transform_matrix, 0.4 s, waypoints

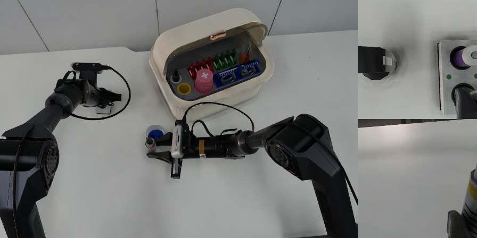R 317 83 81, 17 95 -27, 98 -18 -1, 29. L 504 234 69, 42 -5 -91, -14 -99 -1, 16. Camera 9 43 896, 43 -5 -90, -11 -99 0
right matrix: 0.054 0.984 0.168 0.317 0.260 -0.177 0.949 0.083 0.964 -0.007 -0.265 0.081; gripper: 0.029
left matrix: 0.896 -0.142 0.422 0.504 -0.132 -0.990 -0.053 0.234 0.425 -0.008 -0.905 0.069; gripper: 0.016

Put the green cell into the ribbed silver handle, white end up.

right matrix: 0.053 0.984 0.168 0.317 0.257 -0.176 0.950 0.083 0.965 -0.007 -0.263 0.081; gripper: 0.019
left matrix: 0.894 -0.161 0.417 0.496 -0.149 -0.987 -0.061 0.226 0.422 -0.008 -0.907 0.113; gripper: 0.011
